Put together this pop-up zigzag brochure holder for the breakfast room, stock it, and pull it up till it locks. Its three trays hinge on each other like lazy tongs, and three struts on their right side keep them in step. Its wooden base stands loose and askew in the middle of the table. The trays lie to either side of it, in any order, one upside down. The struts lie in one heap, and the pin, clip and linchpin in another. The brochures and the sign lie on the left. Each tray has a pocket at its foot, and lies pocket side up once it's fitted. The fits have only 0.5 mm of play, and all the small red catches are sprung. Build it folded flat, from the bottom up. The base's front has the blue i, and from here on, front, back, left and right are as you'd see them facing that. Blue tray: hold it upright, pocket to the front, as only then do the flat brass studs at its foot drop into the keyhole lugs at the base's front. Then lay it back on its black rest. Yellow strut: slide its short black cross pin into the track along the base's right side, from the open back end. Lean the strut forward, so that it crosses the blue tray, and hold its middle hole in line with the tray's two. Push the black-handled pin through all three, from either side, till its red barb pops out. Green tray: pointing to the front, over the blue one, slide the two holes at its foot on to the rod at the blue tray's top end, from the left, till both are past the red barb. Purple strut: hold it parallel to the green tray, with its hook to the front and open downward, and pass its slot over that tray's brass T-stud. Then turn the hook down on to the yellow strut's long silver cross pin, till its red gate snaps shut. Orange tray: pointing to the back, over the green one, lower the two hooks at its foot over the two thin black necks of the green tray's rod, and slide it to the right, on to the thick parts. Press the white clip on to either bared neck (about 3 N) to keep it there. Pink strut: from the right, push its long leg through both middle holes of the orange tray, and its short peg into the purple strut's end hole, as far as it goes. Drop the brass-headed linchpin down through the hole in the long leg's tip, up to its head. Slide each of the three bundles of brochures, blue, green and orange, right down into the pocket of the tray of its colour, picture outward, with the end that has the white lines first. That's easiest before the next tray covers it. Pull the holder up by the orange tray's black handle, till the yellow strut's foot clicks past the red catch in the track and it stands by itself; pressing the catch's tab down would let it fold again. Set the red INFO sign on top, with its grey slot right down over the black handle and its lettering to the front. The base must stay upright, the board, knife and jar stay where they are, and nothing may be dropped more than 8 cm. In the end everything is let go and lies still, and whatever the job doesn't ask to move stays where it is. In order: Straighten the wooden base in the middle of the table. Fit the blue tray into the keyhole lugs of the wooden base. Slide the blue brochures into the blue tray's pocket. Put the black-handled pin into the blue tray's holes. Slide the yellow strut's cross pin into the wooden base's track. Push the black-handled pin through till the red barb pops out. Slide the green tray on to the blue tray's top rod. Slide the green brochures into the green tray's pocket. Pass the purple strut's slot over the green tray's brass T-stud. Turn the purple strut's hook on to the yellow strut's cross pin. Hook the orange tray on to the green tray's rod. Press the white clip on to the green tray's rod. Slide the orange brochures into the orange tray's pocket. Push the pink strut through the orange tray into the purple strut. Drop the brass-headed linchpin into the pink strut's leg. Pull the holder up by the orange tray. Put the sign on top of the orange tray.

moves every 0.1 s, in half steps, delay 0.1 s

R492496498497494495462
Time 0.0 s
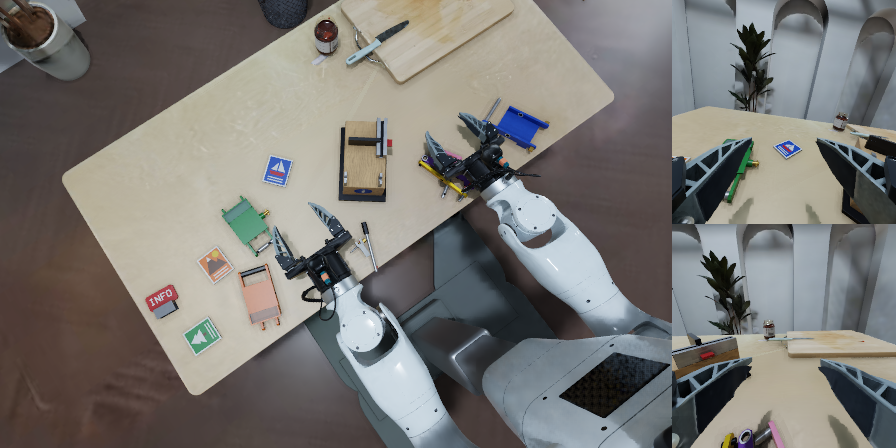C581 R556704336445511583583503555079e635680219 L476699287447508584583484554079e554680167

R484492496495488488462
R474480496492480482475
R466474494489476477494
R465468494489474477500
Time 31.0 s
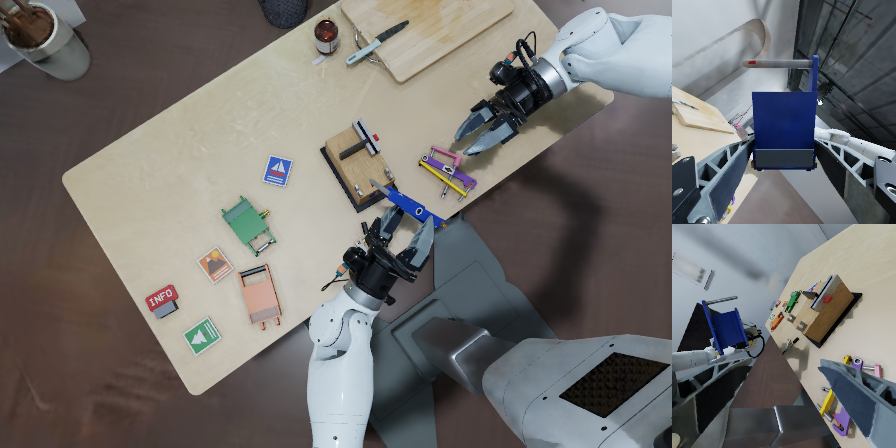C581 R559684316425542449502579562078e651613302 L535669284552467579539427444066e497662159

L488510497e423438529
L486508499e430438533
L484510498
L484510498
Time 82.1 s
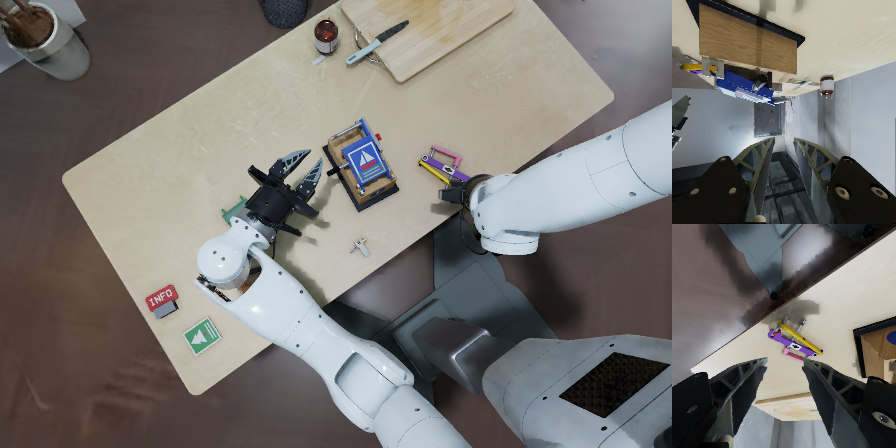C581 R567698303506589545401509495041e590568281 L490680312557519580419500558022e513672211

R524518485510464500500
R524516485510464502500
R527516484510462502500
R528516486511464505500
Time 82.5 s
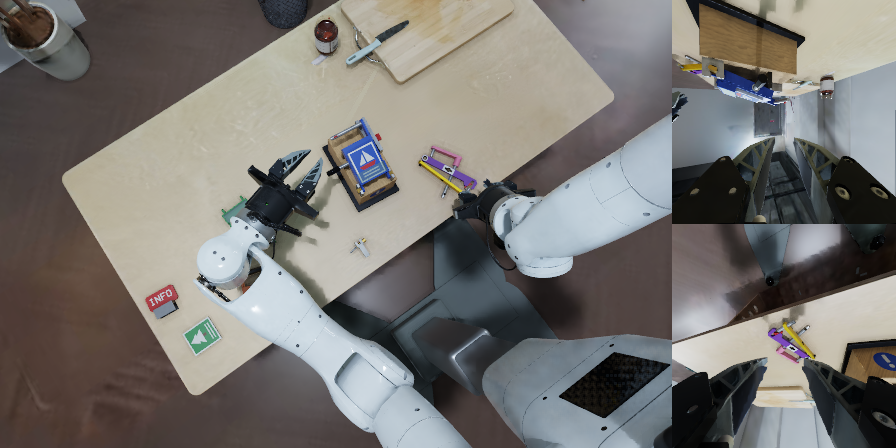C581 R570701301490585551405508469041e587571281 L490680312557519580419500558022e513672211

R528520484509466504500
R528520484509466504500
R528518486511464505500
R533526481506476501500
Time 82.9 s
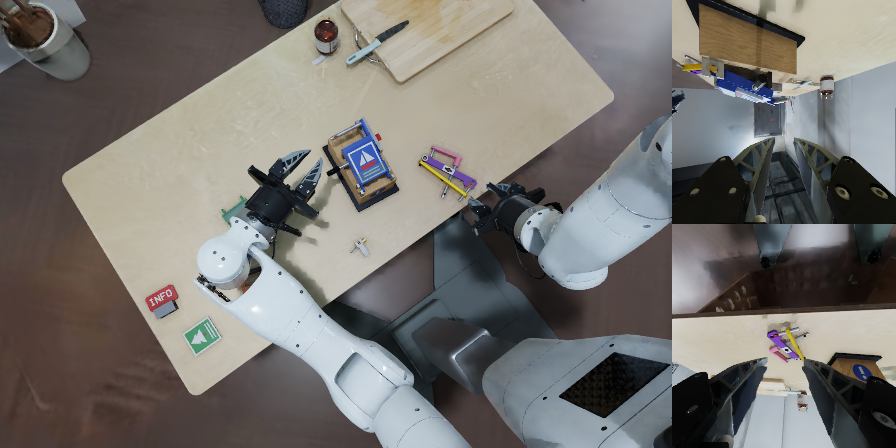C581 R573704298471579554416506446041e579577279 L490680312557519580419500558022e513672211

R523516489507482504500
R506502499507486504500e408542406
R499494504507488504500e447524438
hold
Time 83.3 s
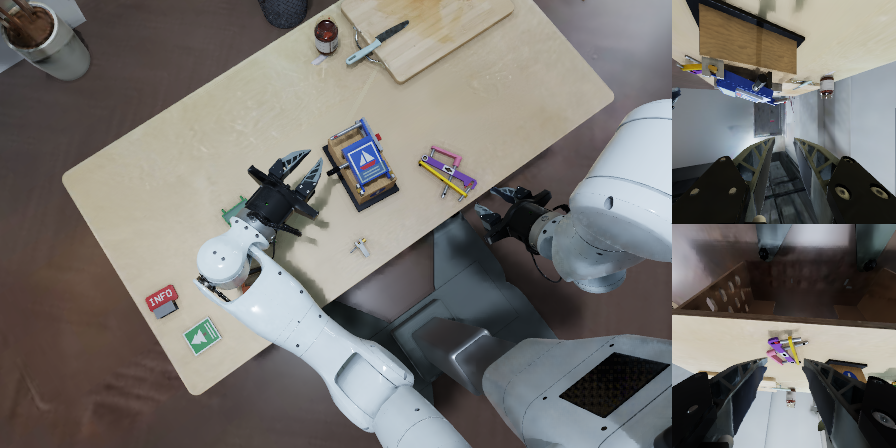C581 R576706297465577553421506439041e568585270 L490680312557519580419500558022e513672211

hold
hold
hold
L502502499500498508500
L502504499500496516500
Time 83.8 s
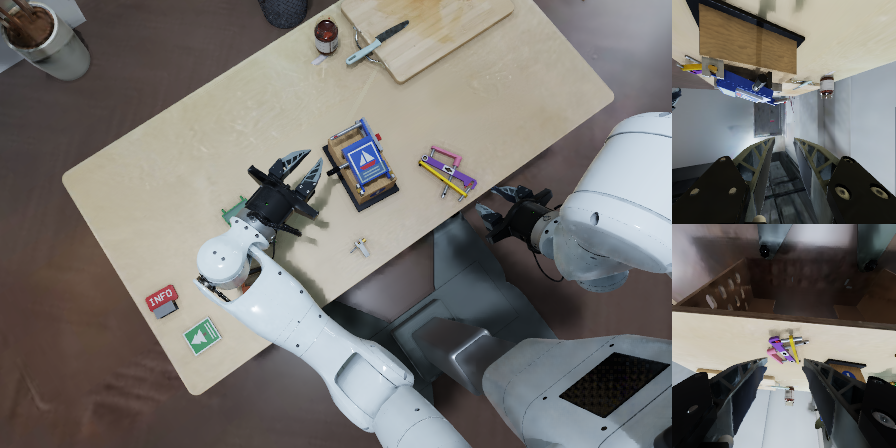C581 R576706297465577553421506439041e566586268 L490680312557519580419499558022e513673210

L507508496502496527500
L510510494502496535500
L512510493501496537500
L512510493504496536500e505516454
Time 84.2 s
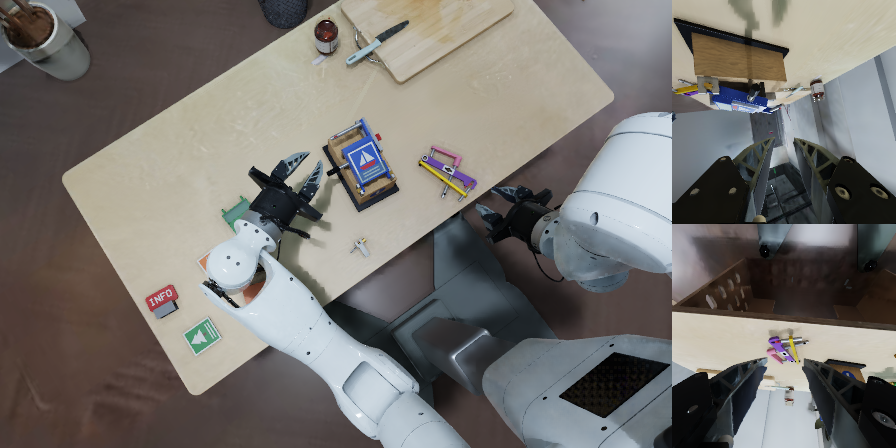C581 R576706297465577553421506439041e566586268 L489681311548530582418482555022e515675206

L512510493506496536500e501514447
L511516488505498538500
L513512491508500537500
L511512490510500535500
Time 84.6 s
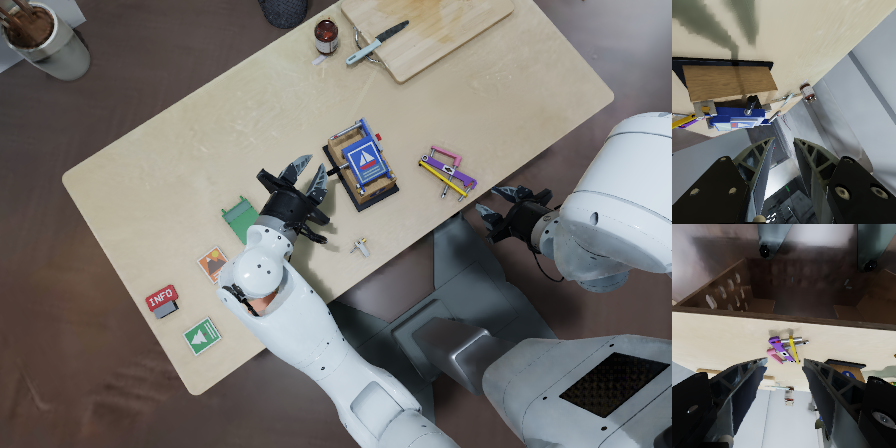C581 R576706297465577553421506439041e566586268 L490683310537537585425458551022e517678198

L511510490510500535500
L513512491510500535500e505508452
L513510491512502534500e503506451
L513516489512504534500
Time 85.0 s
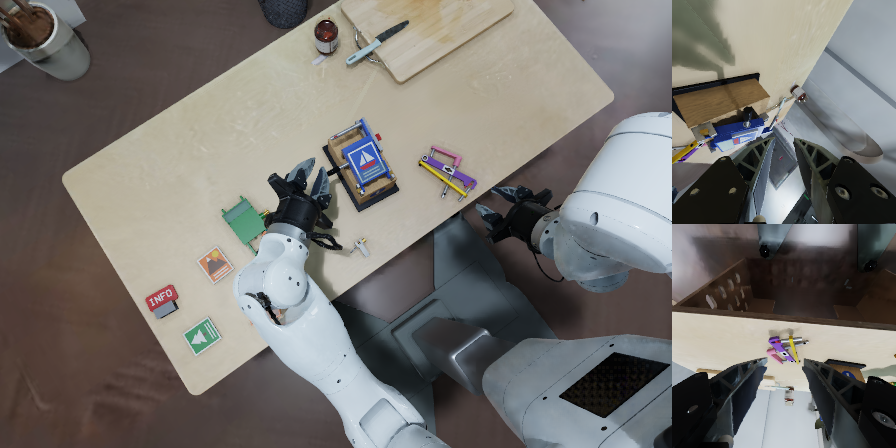C581 R576706297465577553421506439041e566586268 L491684309525538589441433545022e519680189

L513514491514506534500
L513512491515508532500
L513512489515510530500
L513512489515510530500
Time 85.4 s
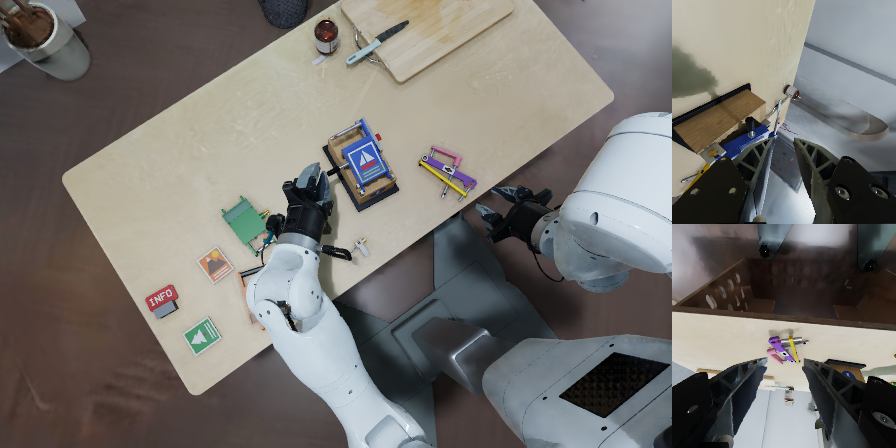C581 R576706297465577553421506439041e566586268 L493685307520533592462416538022e521680182

L513514489515512530500
L513514489518514529500
L511516488516516527500
L511518488514518526500e473490477
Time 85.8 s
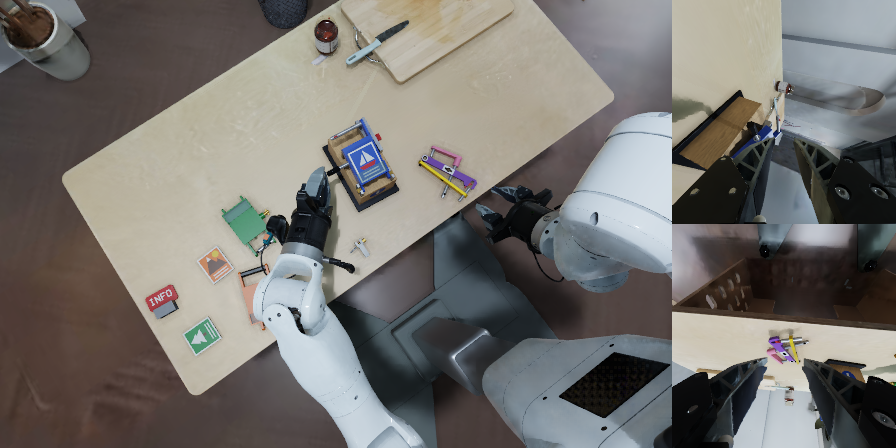C581 R576706297465577553421506439041e566586268 L494686305523525594485405529022e520680178

L511516488515522524500e460484478
L512520486513524524500
L511520488511526521500
L511516488512530519500e437472495
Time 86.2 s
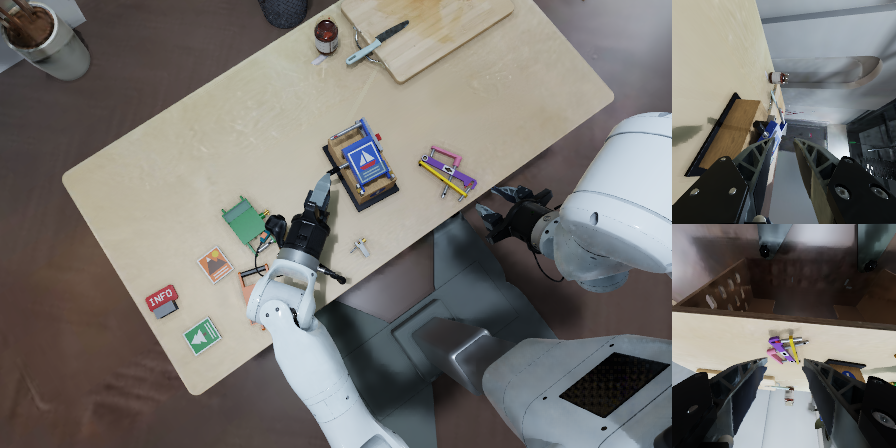C581 R576706297465577553421506439041e566586268 L497689303535520592507402518022e512677175

L510516486509532514500e422462500
L511524482503536513500
L512520484501534504500
L509514488499528498500e412436516
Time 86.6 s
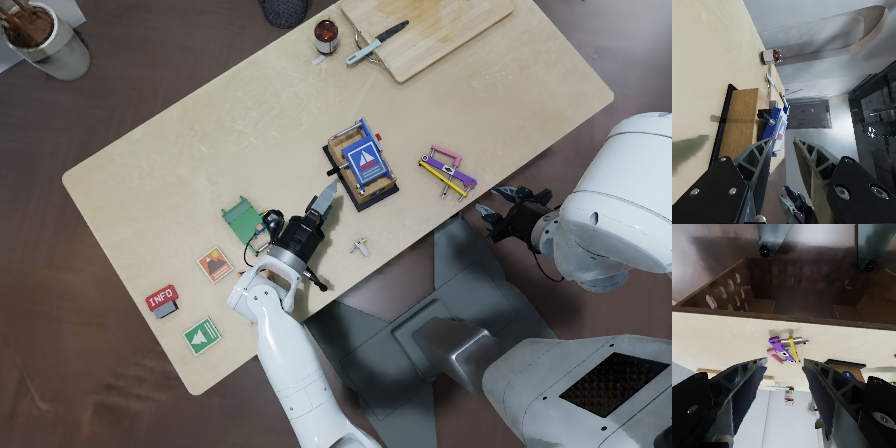C581 R576706297465577553421506439041e566586268 L500691300555517582517402509022e500670177

L505518487494524501500e423438514
L505520489490518498500
L506514491492516492500
L507512489492514492500e456452522
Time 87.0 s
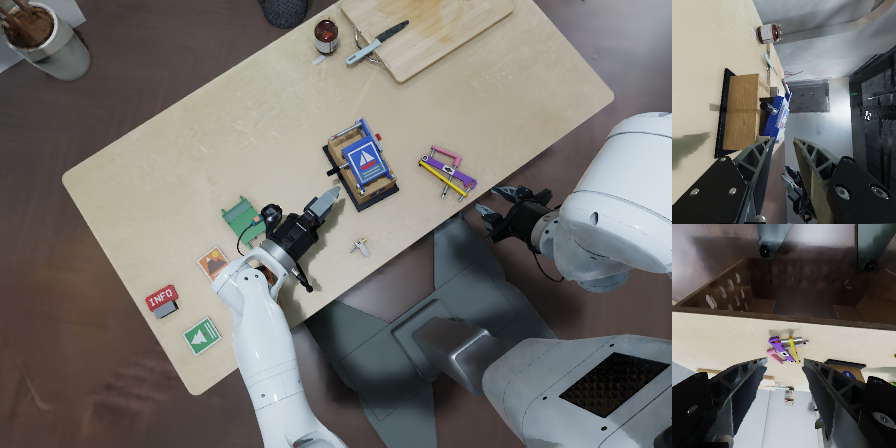C581 R576706297465577553421506439041e566586268 L501693298565518574515402510022e489661180

L502514490489510493500
L502512492490508491500
L503508495495504495500
L499506498
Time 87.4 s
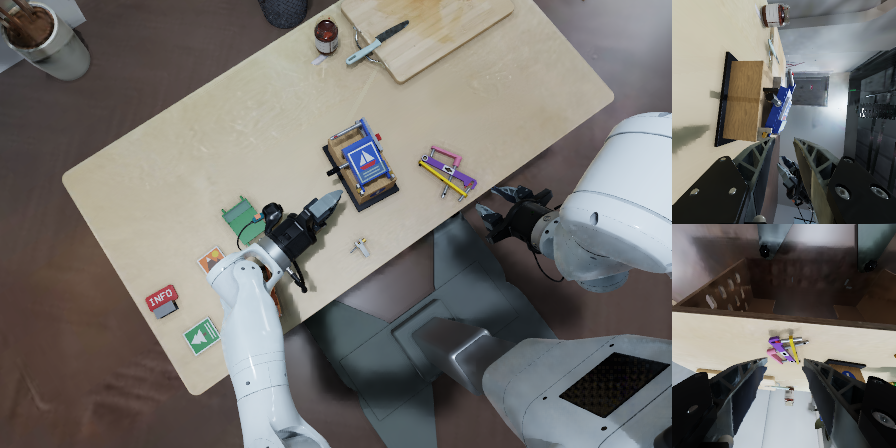C581 R576706297465577553421506439041e566586268 L502694296571518568510402515022e482654184

hold
hold
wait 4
R497498503497506503500
R497496505492514508500
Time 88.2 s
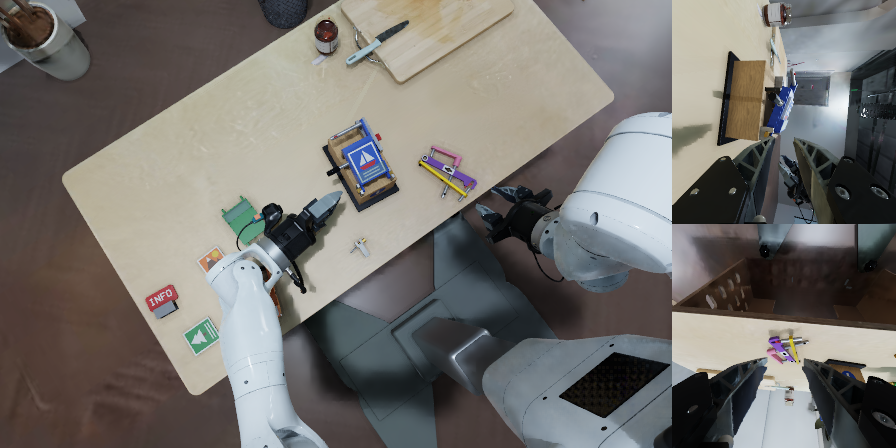C581 R577706297466578553420506440041e568584270 L502695296571518568510402515022e482653184

R491490510486522517500
R488488514483526521500
R488486516482530522500
R487486513482530522500e561468548
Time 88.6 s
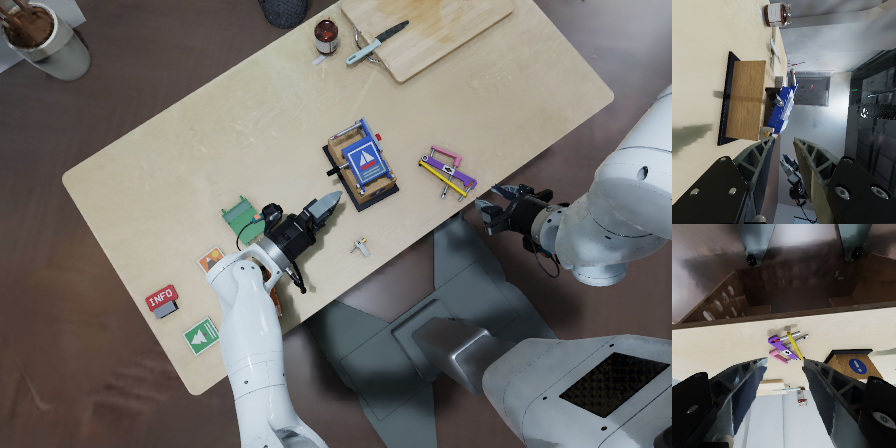C581 R576704299465579550411489456041e575579277 L502695296571518568510402515022e482653184

R487486513482528522500e560472541
R488488516482528522500
R488486518482528522500
R488486518484530523500
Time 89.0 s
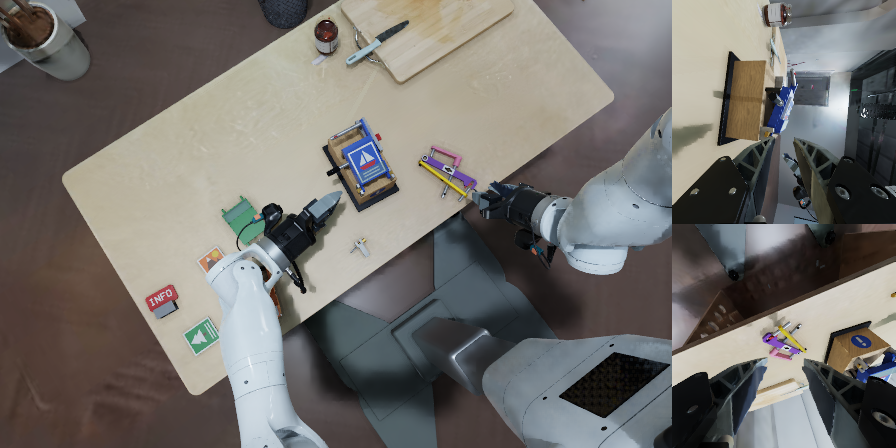C581 R574702301463580547407473474041e585575283 L502695296571518568510402515022e482653184

R489486518484530523500e545482517
R487488513482528522500e544484515
R489486518482528522500
R489486518482528522500
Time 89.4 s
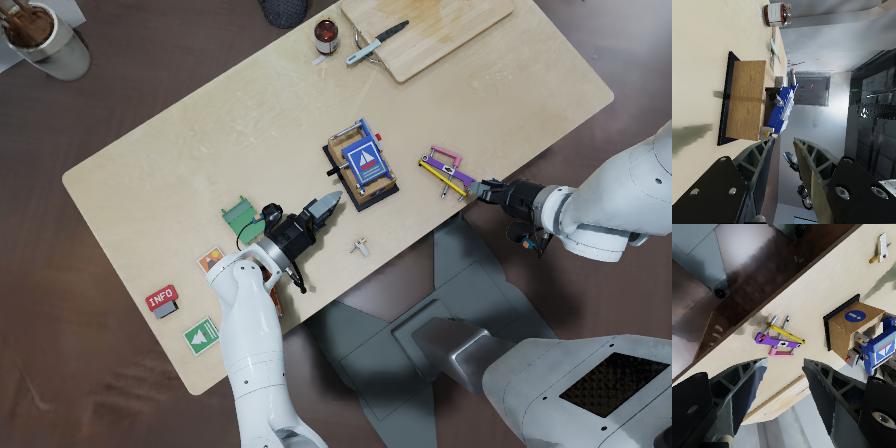C581 R572700303460580544410457498041e595571287 L502695296571518568510402515022e482653184

R489484518482530522500
R489486518482530522500
R490486516482528522500
R492488515482528522500
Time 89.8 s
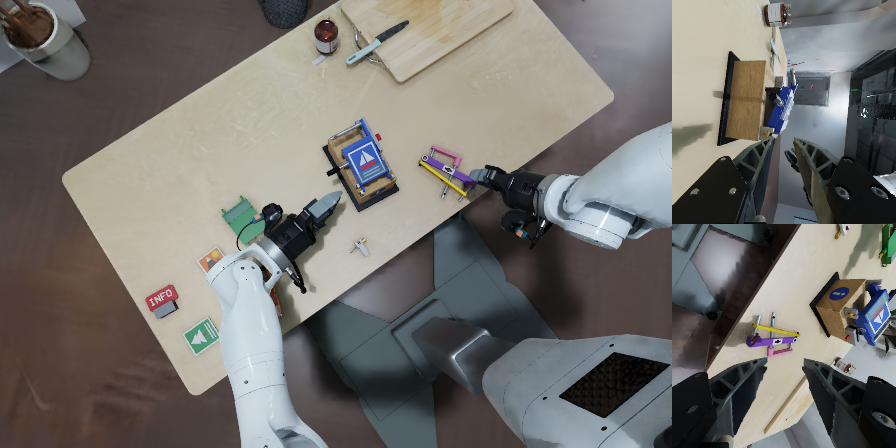C581 R570698306456580542421444525041e608570292 L502695296571518568510402515022e482653184

R501496506483530521500
R506504499483530521500
R507510489482528522500
R509510488482528522500
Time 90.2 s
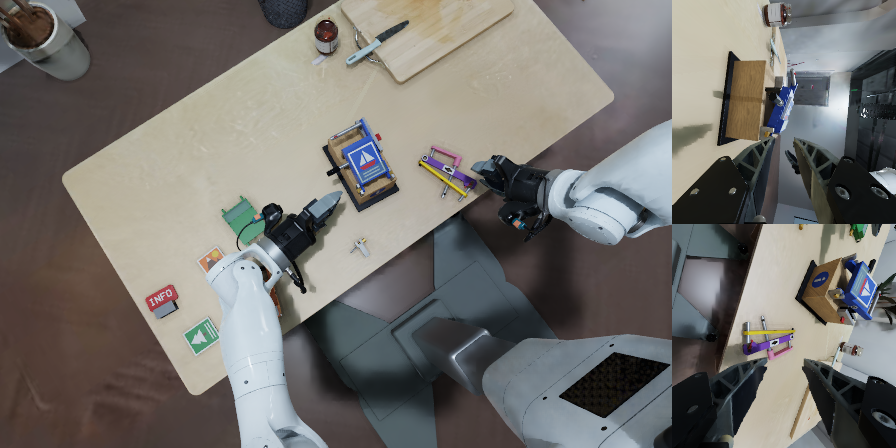C581 R571698307454578542436438545041e618572295 L502695296571518568510402515022e482653184

R512512486481528520500
R510512486481528520500
R510512486480528522500
R510512486480528522500
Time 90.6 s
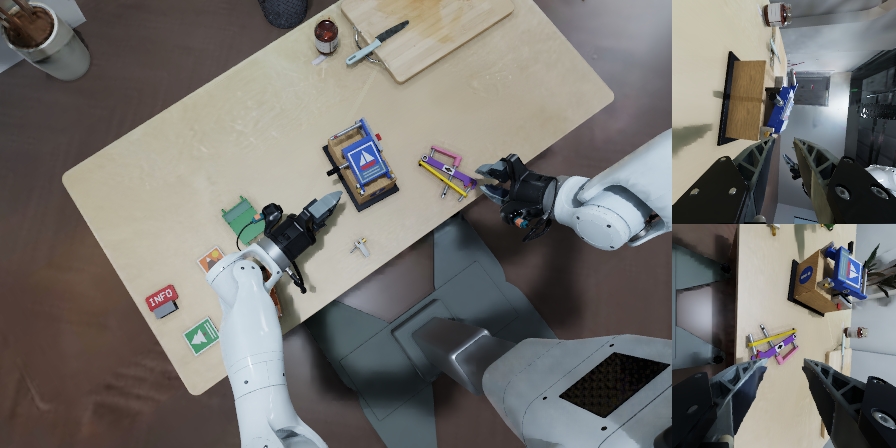C581 R573700304449576541459437566041e629579299 L502695296571518568510402515022e482653184

R511512488480530522500
R510512486480530522500e558540508
R510512486481528520500
R507510487480528522500
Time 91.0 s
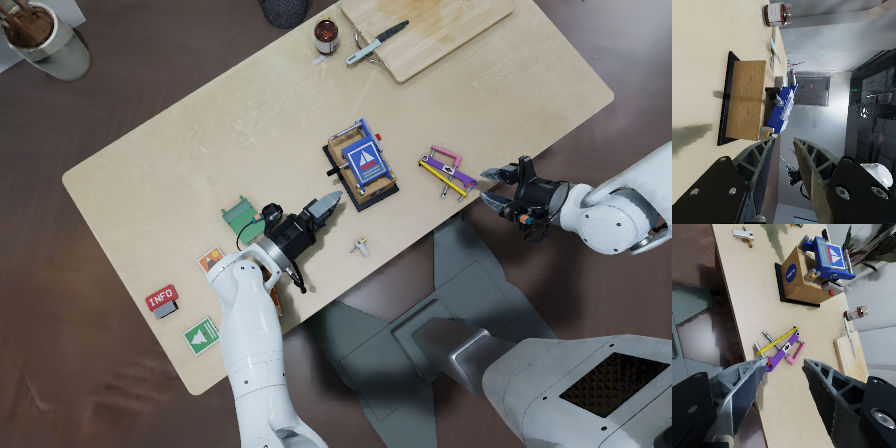C581 R575702302447574542484443580041e639587301 L502695296571518568510402515022e482653184

R507510487480528522500
R509512488481528520500
R509512490481528520500
R509510490480530522500
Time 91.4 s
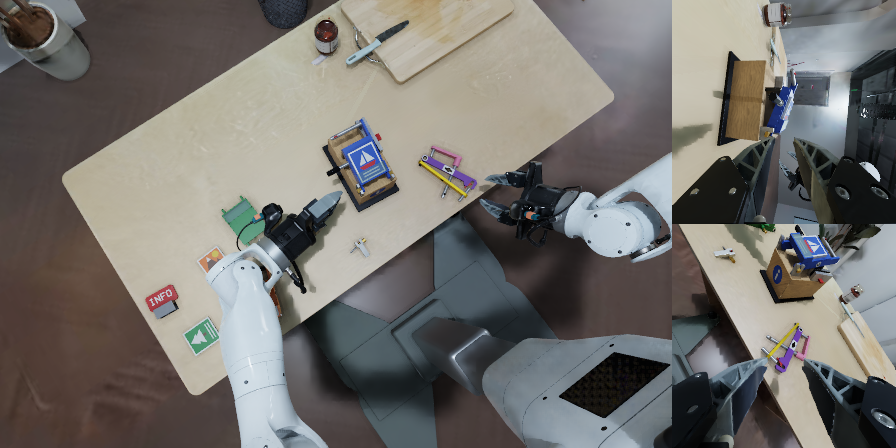C581 R577704299444571543509454588041e648594301 L502695296571518568510402515022e482653184

R509512490482530522500
R509512490483530521500
R509514490481528520500
R508512492480528522500
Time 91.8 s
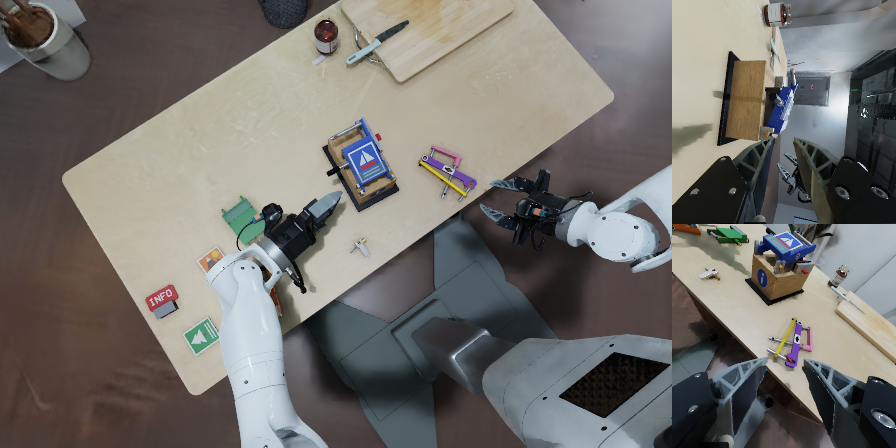C581 R578706297443568545533469589041e655602300 L502695296571518568510402515022e482653184

R508514492480528522500
R506514491483528521500
R506514493486526517500
R505514495486522515500e519532490
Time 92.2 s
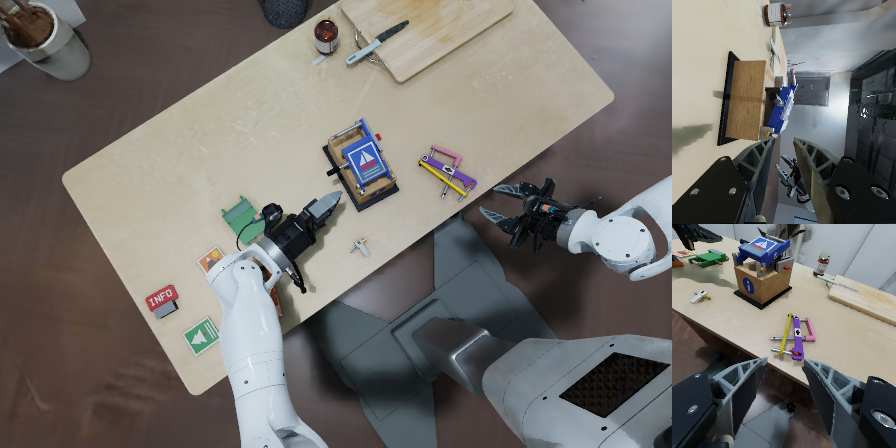C581 R580709295442566548554486583041e660608298 L502695296571518568510402515022e482653184

R500512502491514510500e510522494
R494512507497506505500
R489510510
R490510508500502502500
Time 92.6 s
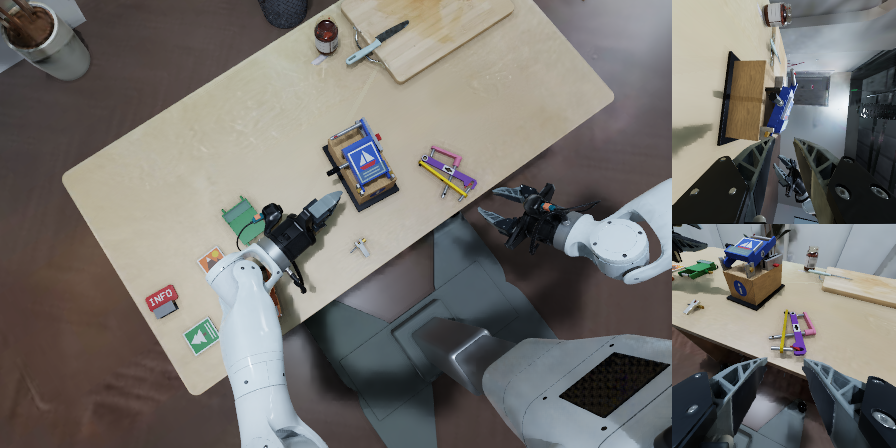C581 R579712296442565549559492580041e660612298 L502695296571518568510402515022e482653184

R492506506
R497502503
hold
hold
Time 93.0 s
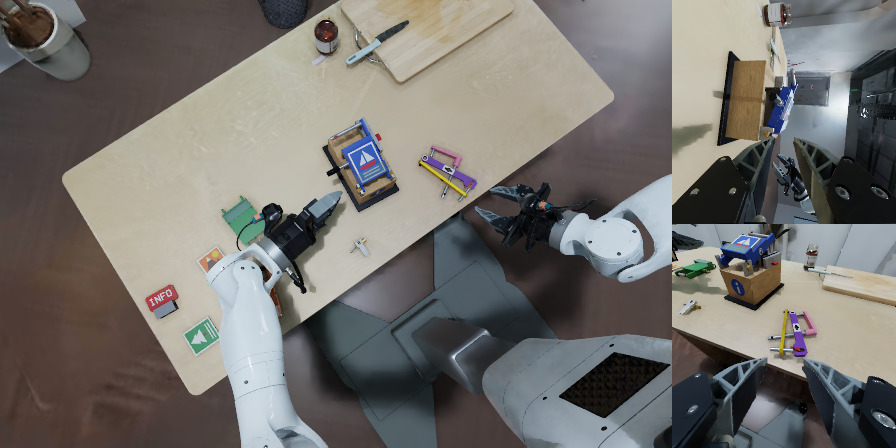C581 R578712296442565549560493580041e659612298 L502695296571518568510402515022e482653184

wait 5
R491490510494502492500
R483480521489502487500
R462456536486502482500
R458450545483504477500
R445436550485504478500
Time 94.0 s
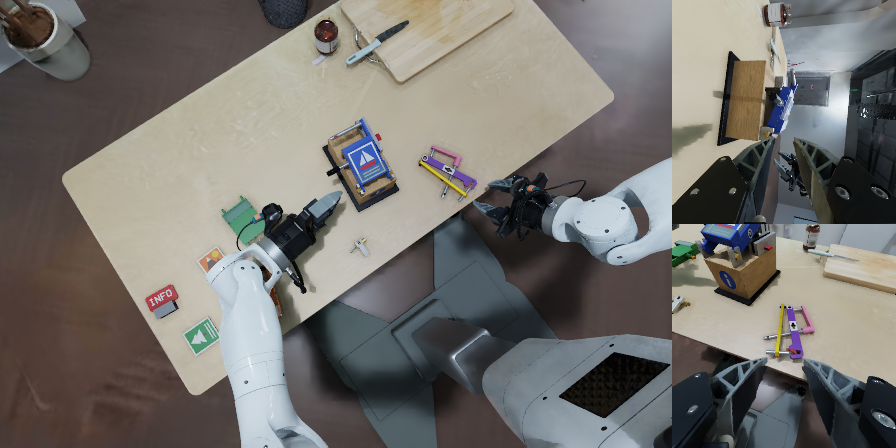C581 R575708301455580541561494579041e657605299 L502695296571518568510402515022e482653184

R448438553483504475500
R447438551483502475500e452454513
R446440553483504475500e441458513
R463464518483506475500
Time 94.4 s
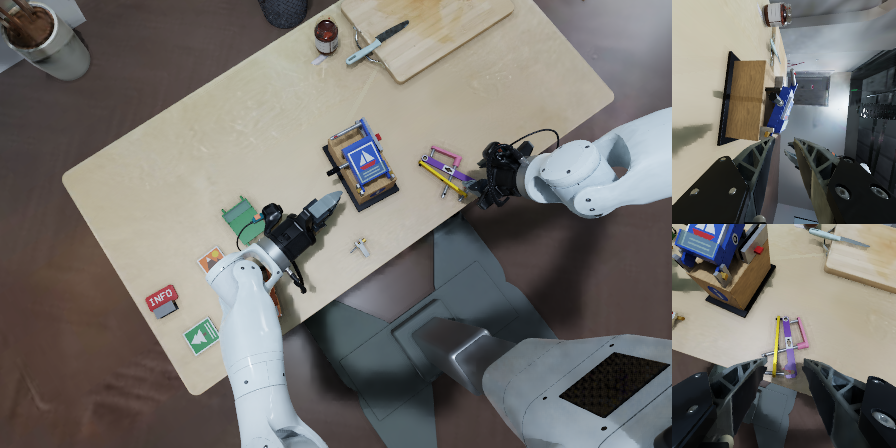C581 R567699309474592528563494578041e647595301 L502695296571518568510402515022e482653184

R480486487483504475500
R499510471485502478500
R503516478491502486500
R509518481492502490500
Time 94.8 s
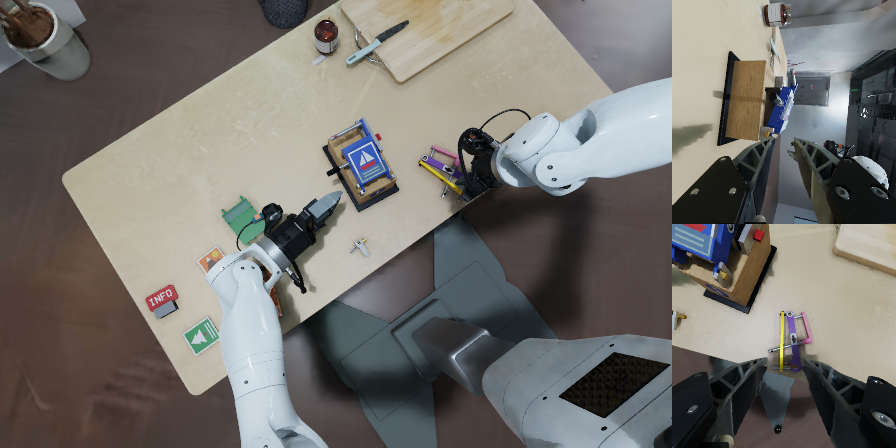C581 R565698305489597519564492576041e637591303 L502695296571518568510402515022e482653184

R508514485494502492500
R503514495498500493500
R502516499
R502516499499500498500
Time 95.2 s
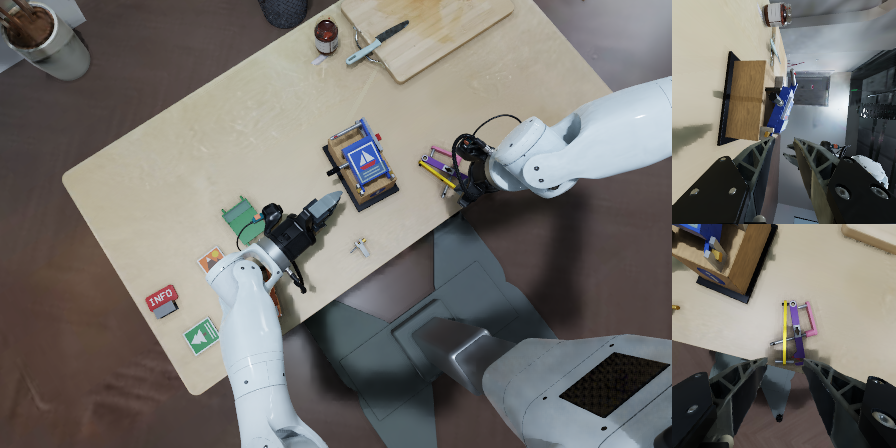C581 R566701303493598517564492576041e634592304 L502695296571518568510402515022e482653184

R502516499
R502516500
R502512500499500498500
R502506499
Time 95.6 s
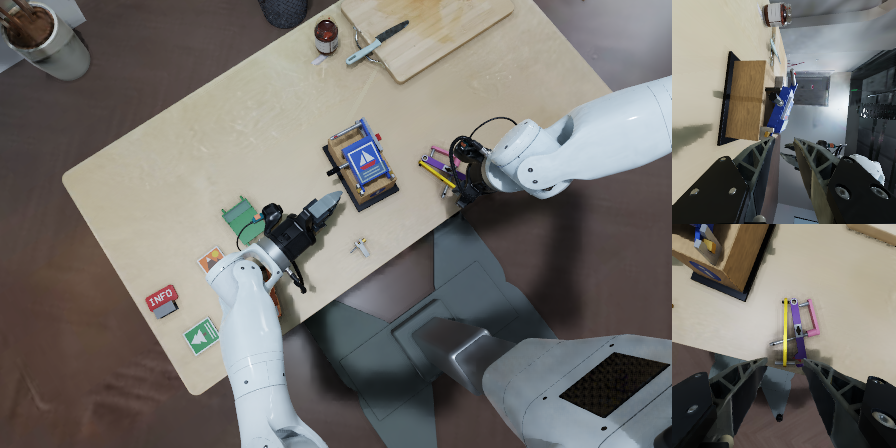C581 R566704303493598516564492576041e632594305 L502695296571518568510402515022e482653184

hold
hold
hold
hold
R501520502498500500476
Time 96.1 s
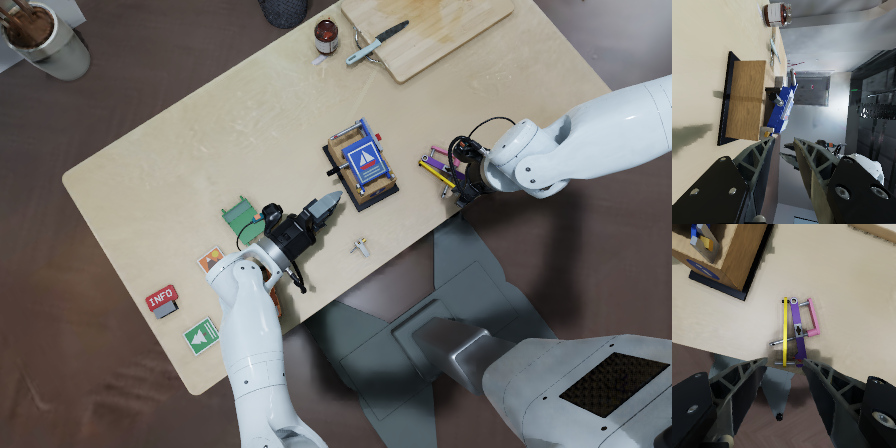C581 R566704303494599516564492576041e632595305 L502695296571518568510402515022e482653184

R503538505498500501476
R502548507498500501486
R501548506498502501500
R501542506
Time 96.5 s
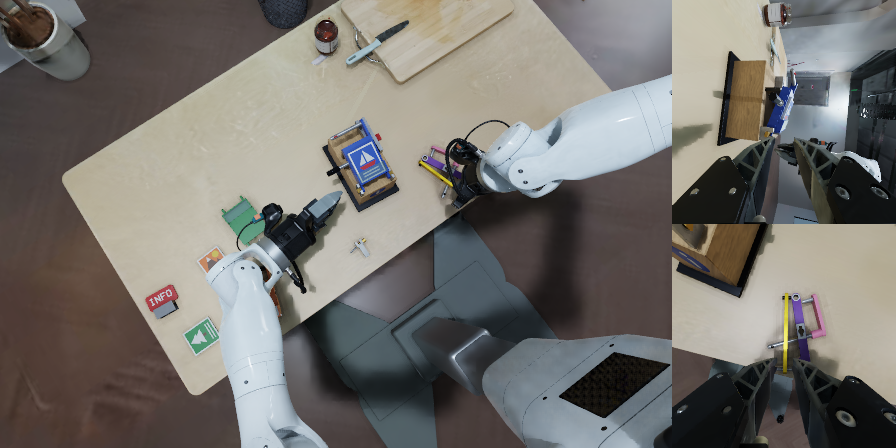C581 R566711304492599514564494576017e631598306 L502695296571518568510402515022e482653184

R501532504498500501500
R499524504e501522502
R501520506
R499518504
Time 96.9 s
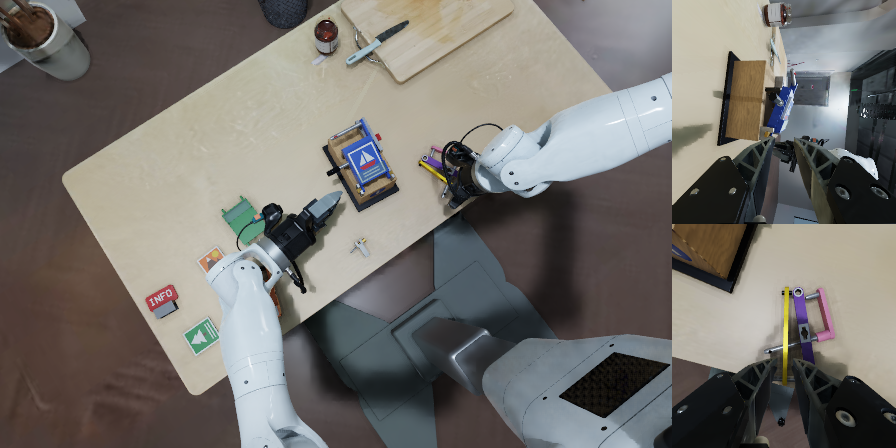C581 R566718305492599513564495576017e629602307 L502695296571518568510402515022e482653184

R497514503
R497510503
R497510503
R497512503
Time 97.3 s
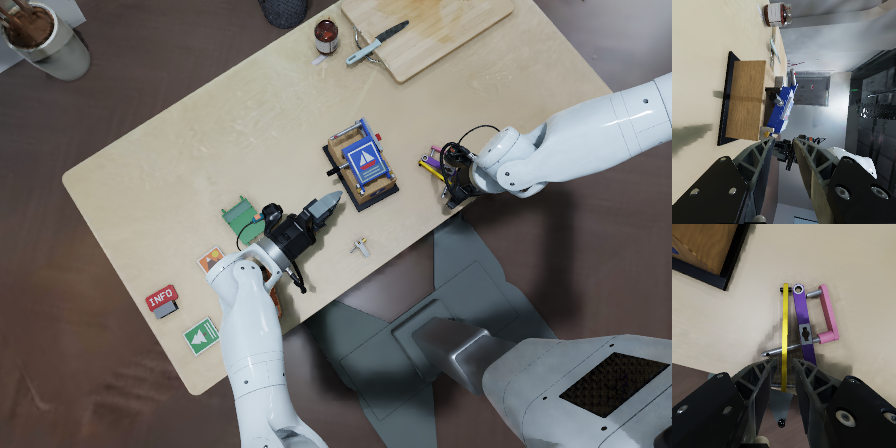C581 R565720305492599513565495576017e629604307 L502695296571518568510402515022e482653184

R500512502
R500506502
hold
hold
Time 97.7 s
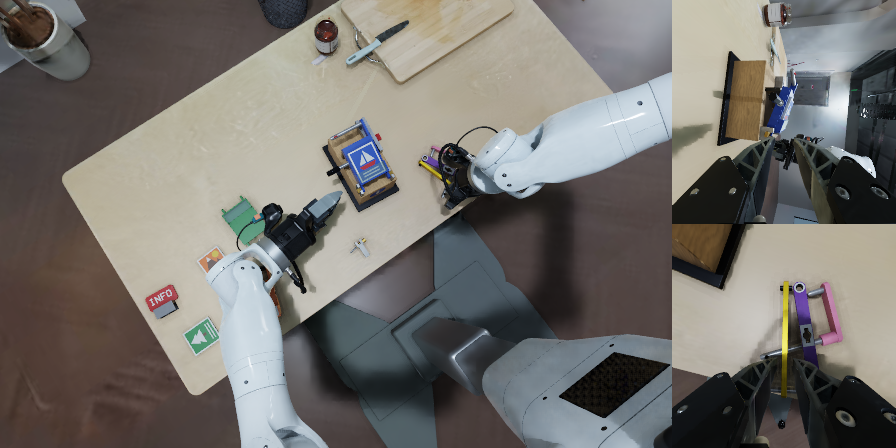C581 R565721305492599513564495576017e628605307 L502695296571518568510402515022e482653184

hold
R500500502502500500484
R500500502502500500484
R502500500500500500494
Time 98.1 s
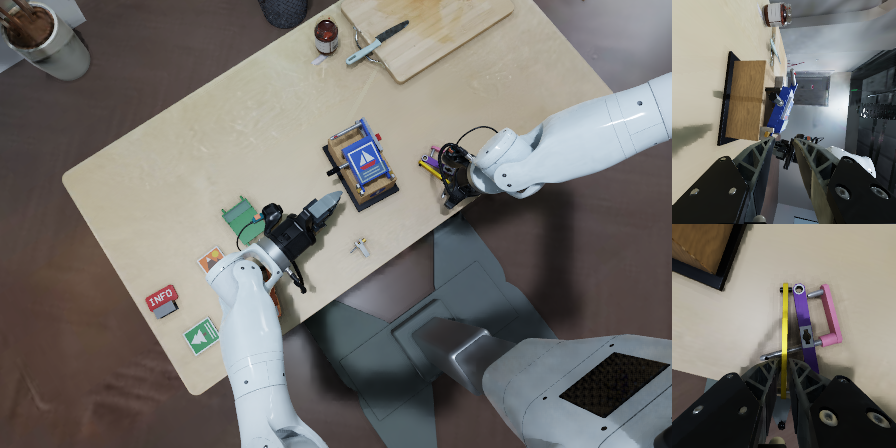C581 R565721306491599513565495576006e628604307 L502695296571518568510402515022e482653184

R502500500500500500495
R500500500500500500495
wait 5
R500478500
R500456500
R517452523501492502495
R533460541501482504495
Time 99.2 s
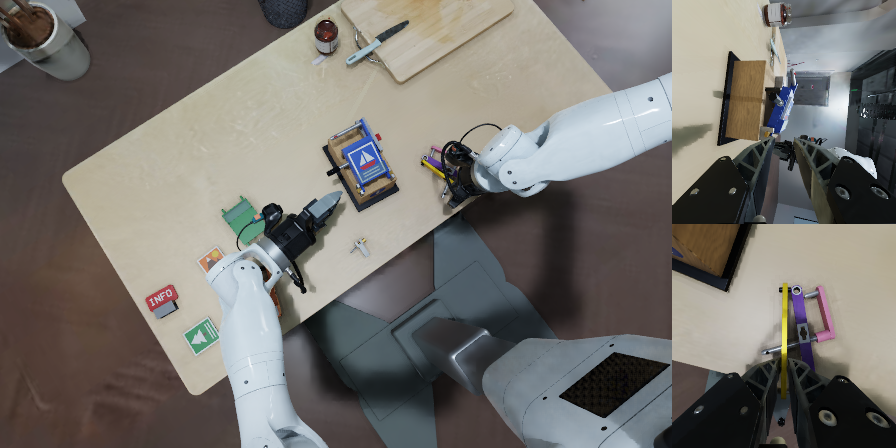C581 R566717306492599513563495577006e631602306 L502695296571518568510402515022e482653184

R538474540499486504495
R540488538499486504495e563502486
R547500544501480504495e567512485
R546504546501484504495
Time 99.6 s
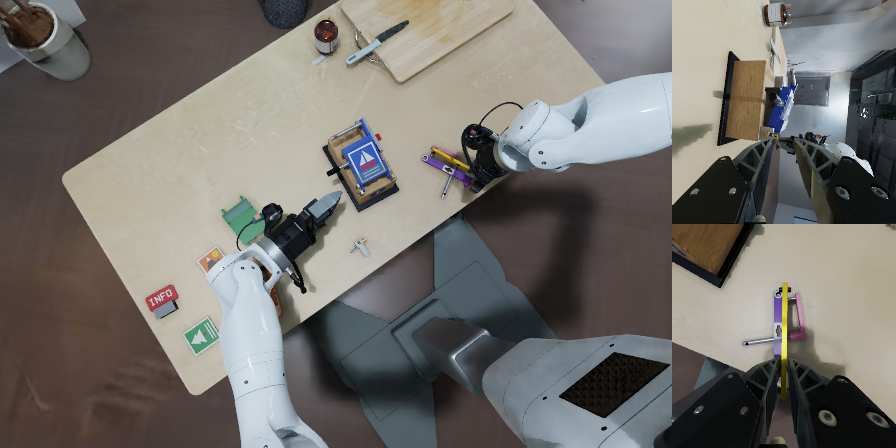C581 R575713315486598511551497586006e644600304 L502695296571518568510402515022e482653184

R549508545499484504495
R551508551499480504495
R552510550499484504495
R550510549501484504495
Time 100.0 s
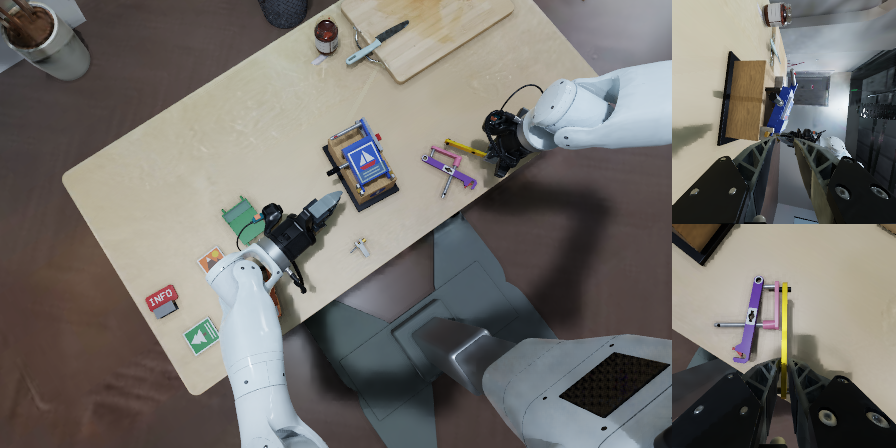C581 R585715324482598508538499592006e653602301 L502695296571518568510402515022e482653184

R550512549501482504495
R548512547500484502495
R530506530500492500495
R523504526501494502495
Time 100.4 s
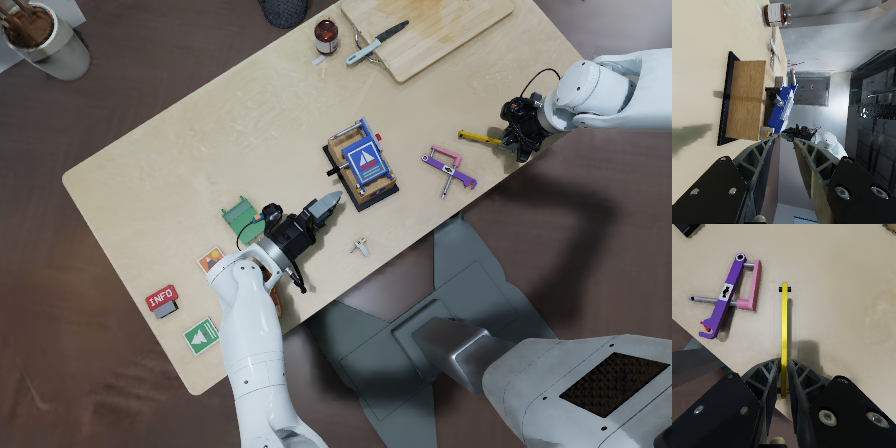C581 R594717331480598506528500596006e657602299 L502695296571518568510402515022e482653184

R521506524501490504495
R526508527501492502495
R520506521500494500495
R514504518500496500495
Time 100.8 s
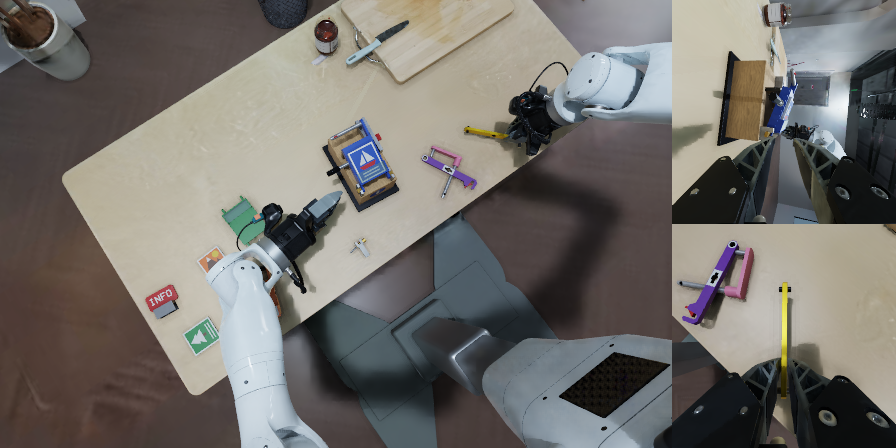C581 R598719335477597504522501598006e657602299 L502695296571518568510402515022e482653184

R509506513e502510500
R506512508500496500495e502512500
R503512505
R502512507
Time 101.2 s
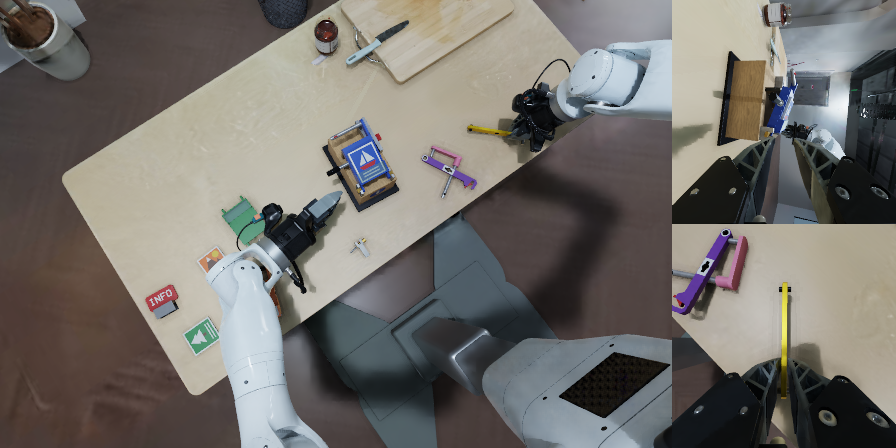C581 R599720337478597504520501598006e657603299 L502695296571518568510402515022e482653184

R501510506501498502495
R499506504
hold
hold
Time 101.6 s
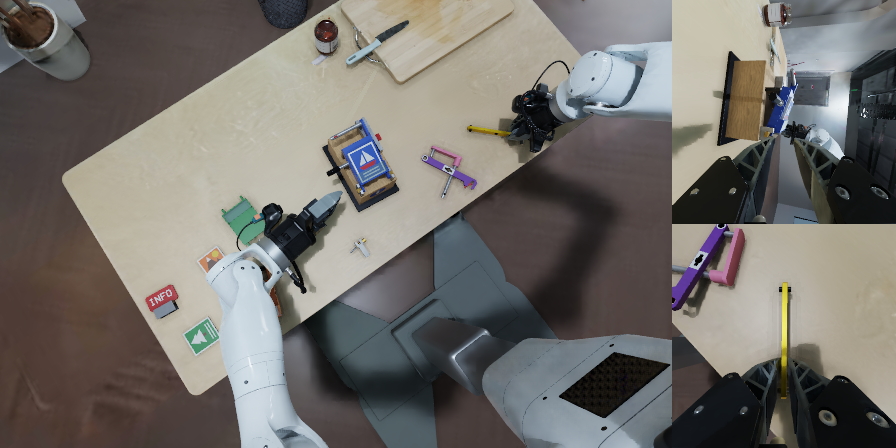C581 R600722337477597504519501598006e657604299 L502695296571518568510402515022e482653184

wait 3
R500502502
R500504502
R500506500
R498506501
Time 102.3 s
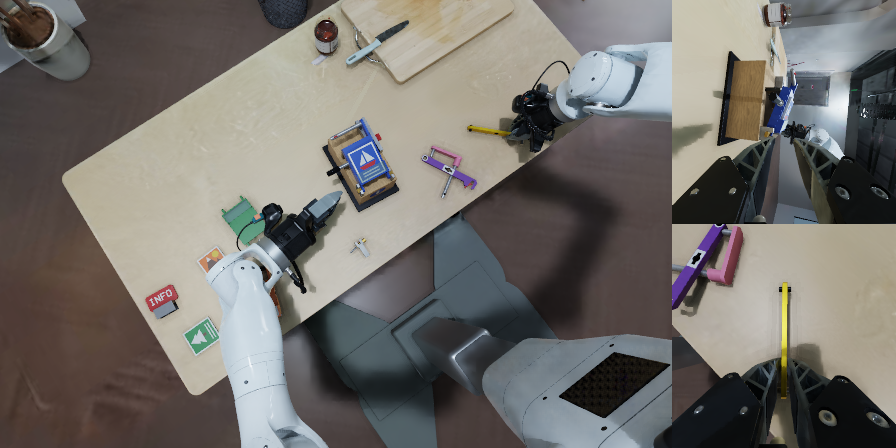C581 R600723337476597504519501598006e657605299 L502695296571518568510402515022e482653184

R498508501
R498508501
R498504500
R500500500
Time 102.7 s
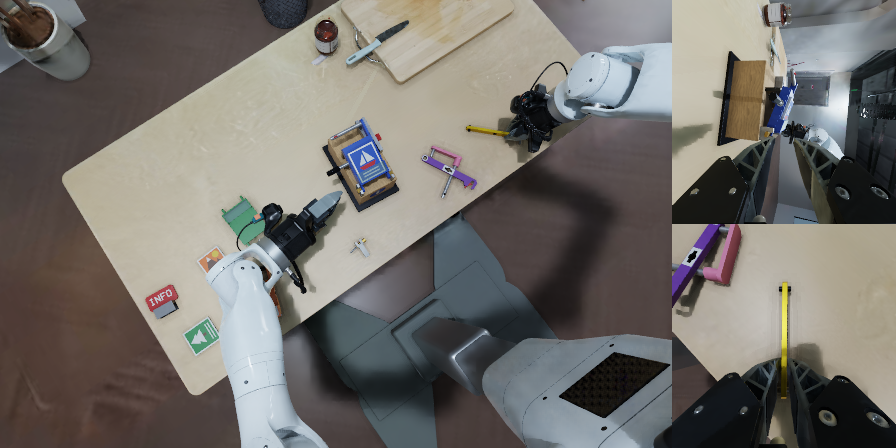C581 R599724338476597504519500598006e656605300 L502695296571518568510402515022e482653184

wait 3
R500500500500500500514
R500500500500500500514
R500500500500500500511
hold
